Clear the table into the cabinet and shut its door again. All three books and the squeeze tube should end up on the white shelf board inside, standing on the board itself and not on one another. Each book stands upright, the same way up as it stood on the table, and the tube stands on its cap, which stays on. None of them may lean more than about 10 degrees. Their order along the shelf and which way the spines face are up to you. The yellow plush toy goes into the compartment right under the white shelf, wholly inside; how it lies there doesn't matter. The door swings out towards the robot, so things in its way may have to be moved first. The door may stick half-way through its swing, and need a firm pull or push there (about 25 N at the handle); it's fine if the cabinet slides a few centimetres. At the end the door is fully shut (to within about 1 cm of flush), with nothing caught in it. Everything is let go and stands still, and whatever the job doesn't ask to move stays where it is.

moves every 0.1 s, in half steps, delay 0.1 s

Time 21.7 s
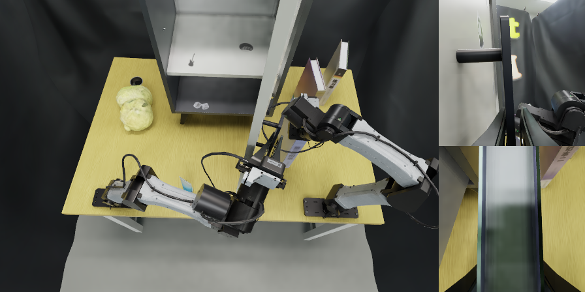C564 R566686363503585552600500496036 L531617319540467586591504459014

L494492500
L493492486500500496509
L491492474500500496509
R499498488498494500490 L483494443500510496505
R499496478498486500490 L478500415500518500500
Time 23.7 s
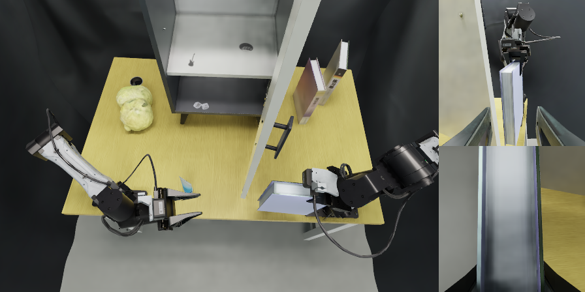C564 R558669300448585507506496600036 L489661291598485511513508401045

R322456428490486502490 L475608485486520493517
R333458444488492507490 L484552493481510485514
R350462455486492509490 L488512499479504479506
R394474465486490507490 L490470504477500475500
R429486471488490503490 L490454506479498477500
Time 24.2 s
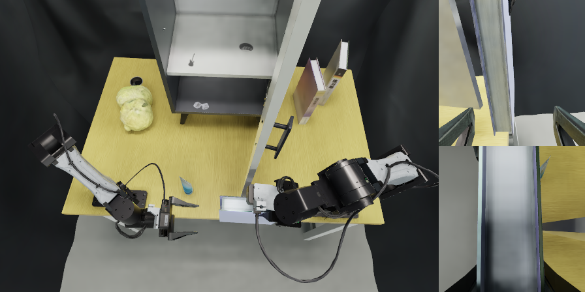C564 R525662290449586507505494600036 L486689288600494499499510401071

R467494476488488499490 L490452508481496481500
R487496477488488499490 L490460508485496485500
R497500478488488497490 L492466508487496487500
R499500478488490497490 L492466508487496487500
R497498476488490499490 L492470510489496488500
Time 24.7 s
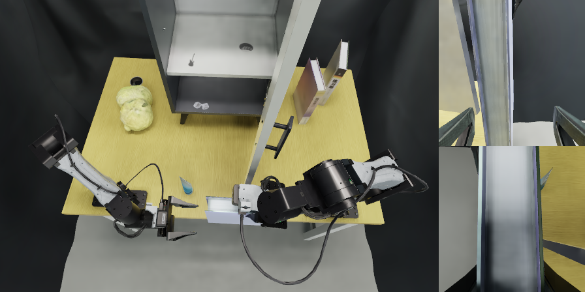C564 R519661290448585507504495600036 L486686288599488498499506400071

R493498476488490501490 L494478510492496490500
R491498478488492501490 L496486508494496494500
R491500480490492500490 L498496506
R491500486494496502490 L500504502
R494498490 L502506500
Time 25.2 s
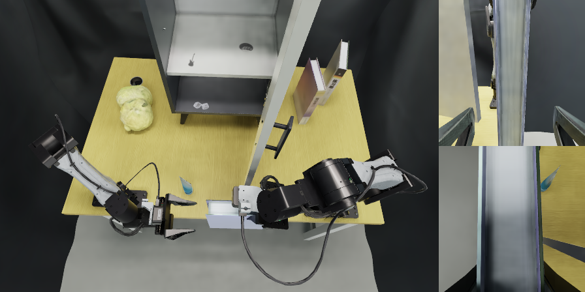C564 R519661288450586502501498600036 L485682289599483501501501400071

R494496494 L502506500
R496498496 L502506498
L502508498
L502506498
L502506498
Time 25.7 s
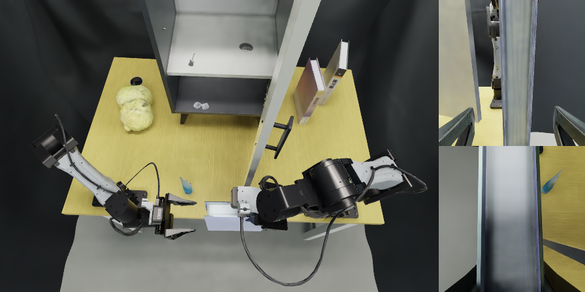C564 R518661287448586501500499600036 L485682289599483501501500400071

L502506498
L502504498
L500504500
hold
hold
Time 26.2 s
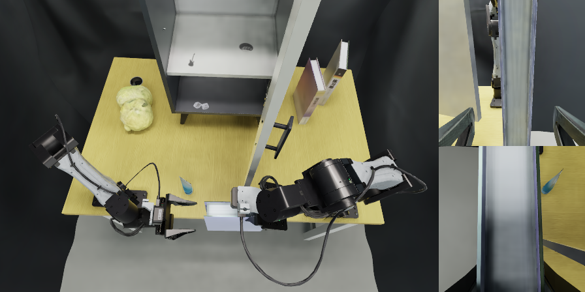C564 R518661287448586501500500600036 L485682289599483501501501400071

hold
hold
hold
hold
hold
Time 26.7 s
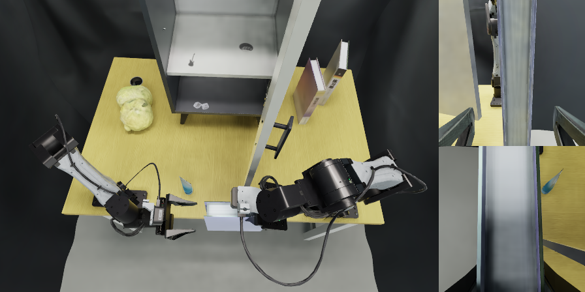C564 R518661287448586501500500600036 L485683289599484501501502400071

hold
L512498499
L526500499
L560504495500500500494
L588498494498502498494
L606482491496504492491
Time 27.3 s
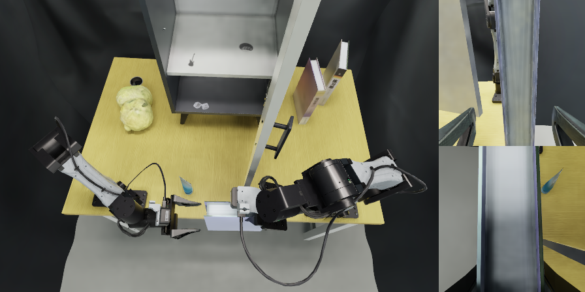C564 R518661287448586501501499600036 L490687290599488502502505400068

L605472487491506486494
L581466486491508484495
L559468485491508486500
L532466490493506486500
L518468493493504488500
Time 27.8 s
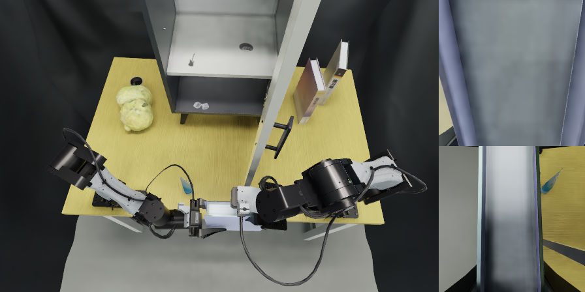C564 R518661288448586501501499600036 L507689289599489501502504400059

L512474495496502490460
L510478498496500492460
L510478500496500492461
L510478500496500492465
L510478500496500492465
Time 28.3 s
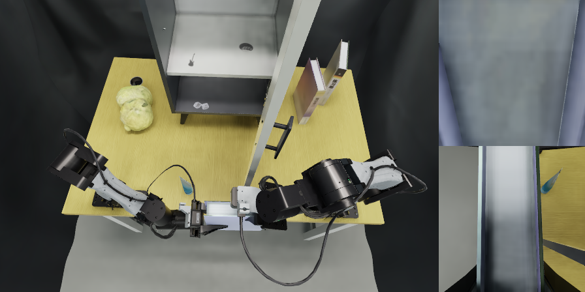C564 R518661288449586501501499600036 L507688288599488500500503400036

L508478500496500492465
L506478500498500492490
R494500498 L502478500498500492490
R494500498 L500480500498500492490
R492500498 L500480500498500494490
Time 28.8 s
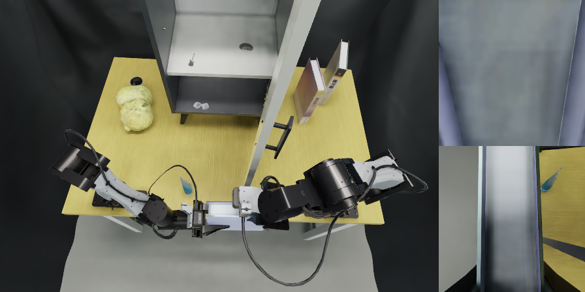C564 R519661288449586501500499600036 L509688288599488500501503400036

R494500498 L500480500498500494490
R494500496 L500480500498500494490
R494500496 L500480500498500494490
R494500498 L500480500498500494490
R492500498 L500482500498500494490
R492500498 L498482500498500494490
R492502496 L498482500498500494490
R492502496 L498482500498500494490
R492502496 L498484500498500494490
R492502498 L498484500498500494490
R492502498 L498484500498500494490
R492502498 L498484500498500494490
R494502496 L498484500498500494490
R494502496 L498484502498500494490
R492502498 L498484500498500494490
R492502498498500500531 L498484500498500494490
R494502498498498500531 L498484500498500494490
R496502498500498500527 L498484502498500494490
R530528509505498480500 L496488502498500494490
R549542514507498470500 L494490500
R551544514508498468500 L494490500
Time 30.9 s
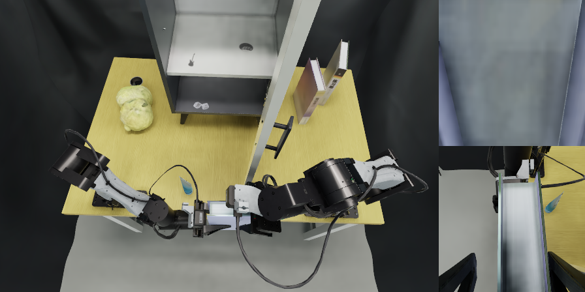C564 R512655285437577498500503600066 L509687288599487501501503400036

R551544514506498468500 L494490500
R563534511507498470500 L494490500
R572522509505498474500 L494492500
R599508511505500480500 L482488501
R625496512503500484500 L468484502
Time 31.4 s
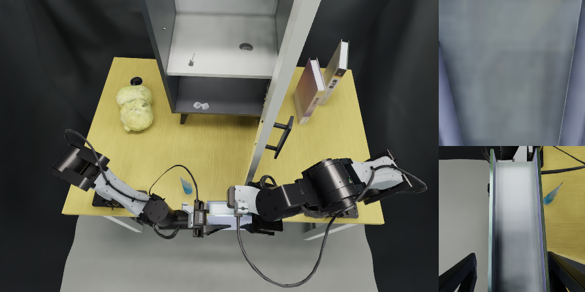C564 R514658286442582499501501600066 L509687288599487501501503400036

R658496543504508490500 L433470515498498496490
R678500572504516494500 L403454527498494496490
R672514616506532494500 L388430553498484498490
R655520639506542494500 L392418577498476500490
R626534660505556486500 L415422606502464508490
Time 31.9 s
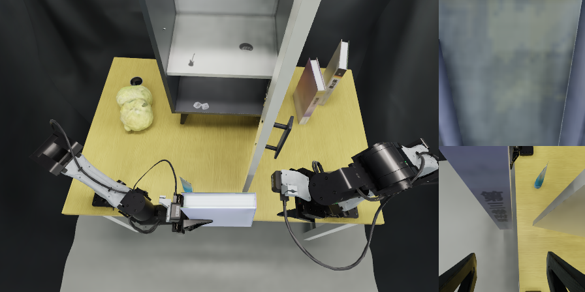C564 R539654297439579502507503600066 L494674291598480501501499400036

R608546663503564480500 L438440621507456518490
R594556658499564474500 L478456629511448529490
R587560648495562472500 L504460632514446535490
R579560638491558474500 L522458633514446535490
R570556633487556481500 L528454631510450532490
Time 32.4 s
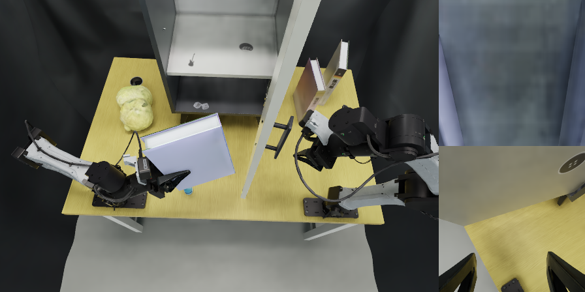C564 R557658335450580534558501581066 L481649319591474532532493405036

R566554631485552485500 L538450628507454528490
R562554631485548489500 L546446624503460526490
R562554631486544493500 L556444621501466522490
R562552629488542495500 L562442623499470518490
R566550627490542498500 L570446625499474514490
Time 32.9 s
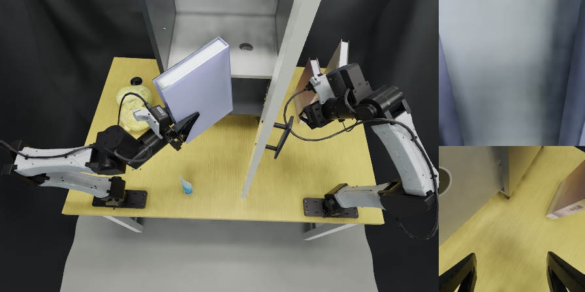C564 R571667369475585547588499548066 L486632349574480565566499425036

R566548627494540500500 L574452629496476510490
R568548629494540500500 L582462632494480508490
R568546629496538500500 L587468636494482508490
R562540615498534502500 L589484638494486506490
R557536599500532502500 L591496640494486504490
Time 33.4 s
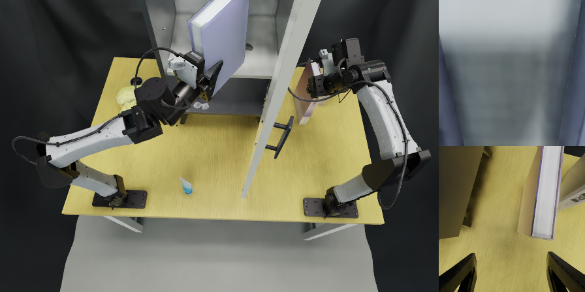C564 R586678400491586551598499519066 L500621380558483579581502441036

R539530560500524502500 L588514634494490504490
R525526531498516502500 L584524626494494502490
R512516503496510500500 L571528603494498502490
R507516488492506500500 L558524585
R505520480488504499500 L547516572
